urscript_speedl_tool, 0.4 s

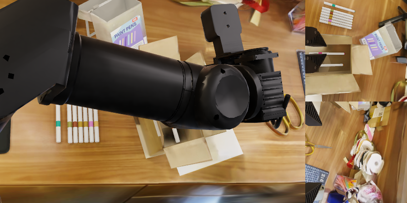R 628 593 292, -34 59 73, 89 -3 45, 108. L 222 667 295, -18 95 27, 96 10 28, 15. Camera 863, 23 90 36, 97 -25 0

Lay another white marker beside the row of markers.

speedl(in_tool([0.000, 0.000, 0.000, 0.00, 0.00, 0.00]), a=5) # right
rq_move(0) # right
speedl(in_tool([0.010, 0.031, -0.002, 0.02, 0.01, -0.02]), a=5) # left
rq_move(222) # left
